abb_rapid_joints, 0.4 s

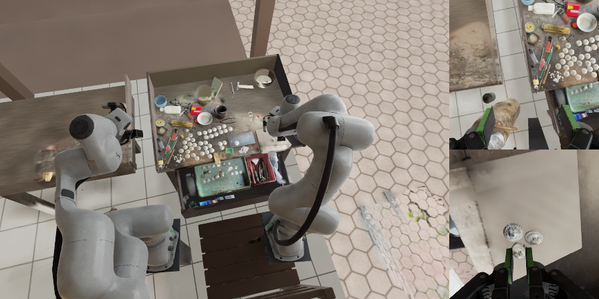R joints -27 19 19 -138 -15 154 -81, 492 -361 34, -1 0 -100, 100 -8 -1, 20. L joints 5 -63 7 -161 2 125 9, 344 360 384, 46 0 -89, 0 -100 0, 88. Camera -196 -5 1238, 47 -3 -88, -7 -100 0
T_ROB_R: MoveAbsJ [-27.2,18.7,18.9,-137.6,-15.1,154.4,-80.6], vmax, fine, tool0;
T_ROB_R: g_MoveTo 19.6;
T_ROB_L: MoveAbsJ [4.6,-62.9,6.6,-161.0,2.0,124.6,8.8], vmax, fine, tool0;
T_ROB_L: g_MoveTo 87.6;

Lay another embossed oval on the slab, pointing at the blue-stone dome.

T_ROB_R: MoveAbsJ [-27.4,18.3,19.1,-137.7,-14.8,154.1,-80.9], vmax, fine, tool0;
T_ROB_R: g_MoveTo 36.3;
